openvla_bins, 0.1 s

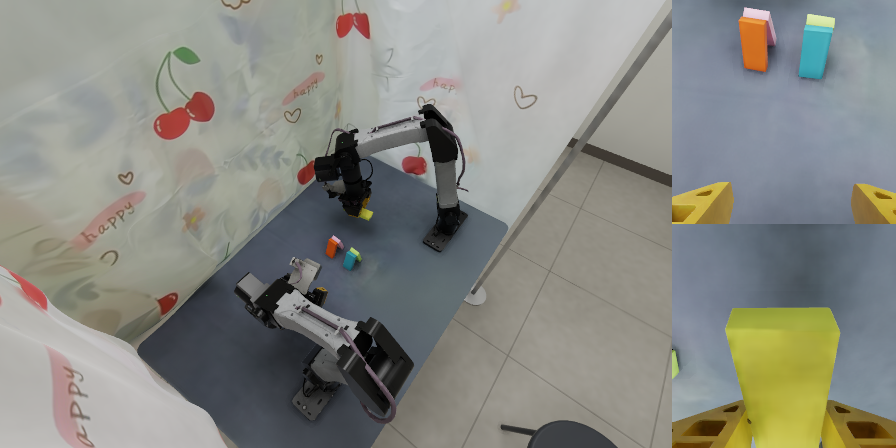R 75 -44 1072, 20 68 71, 50 -69 52, 29. L -66 163 878, 39 -17 91, 87 38 -31, 54. Camera 919, 0 -61 -79

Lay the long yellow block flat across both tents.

122 140 115 128 132 132 60 128 128 128 128 128 128 146
